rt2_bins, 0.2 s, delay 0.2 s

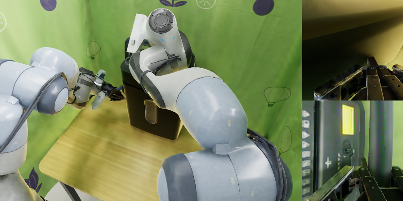R 669 69 479, 67 26 -70, 71 4 70, 28. L 642 223 138, 40 -73 -56, -11 56 -82, 0. Camera -84 -211 1001, 64 27 -72, 39 -92 0

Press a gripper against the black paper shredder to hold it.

0 128 128 124 126 132 127 254 128 128 128 128 128 128 254
